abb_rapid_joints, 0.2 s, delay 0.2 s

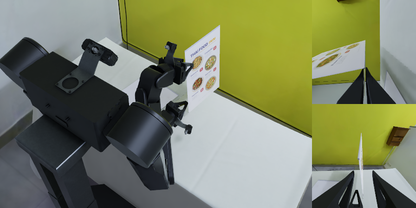R joints -16 -5 39 -114 36 -29 70, 442 -54 343, 96 -16 -23, -12 -98 16, 43. L joints 12 2 -47 69 -87 6 -40, 466 -53 104, 100 -10 -1, 0 12 -99, 2. Camera -344 -506 1153, 53 39 -75, 60 -80 0
T_ROB_R: MoveAbsJ [-16.4,-4.9,38.6,-114.5,36.0,-28.6,69.8], vmax, fine, tool0;
T_ROB_R: g_MoveTo 43.3;
T_ROB_L: MoveAbsJ [12.2,2.1,-46.9,69.2,-86.8,5.9,-40.4], vmax, fine, tool0;
T_ROB_L: g_MoveTo 2.3;

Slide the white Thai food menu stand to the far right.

T_ROB_R: MoveAbsJ [-20.7,-3.0,38.2,-108.6,31.9,-32.5,68.1], vmax, fine, tool0;
T_ROB_R: g_MoveTo 0.0;
T_ROB_L: MoveAbsJ [12.7,1.3,-48.0,69.3,-86.7,5.8,-40.5], vmax, fine, tool0;
T_ROB_L: g_MoveTo 0.0;
